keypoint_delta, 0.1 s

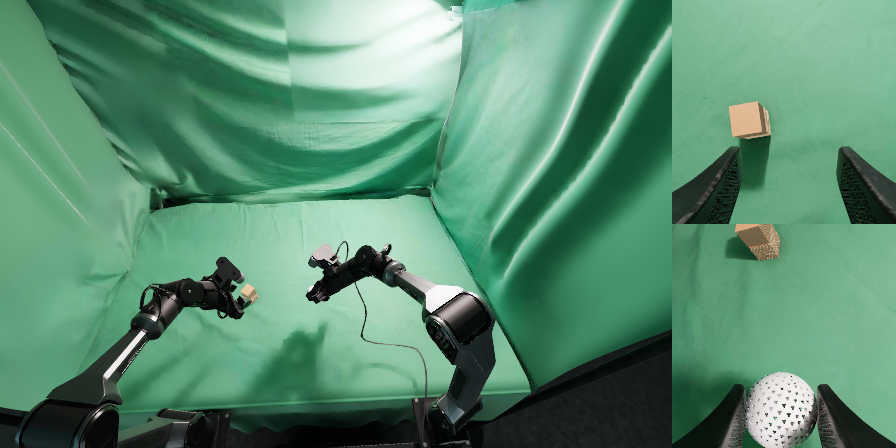R -63 771 409, -66 75 2, 46 38 81, 39. L -265 751 386, 32 83 46, 75 8 -66, 56. Camera 896, 0 76 65, 100 1 0

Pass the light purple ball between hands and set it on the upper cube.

R484484486489480487479489476 L502488470517487510511479523
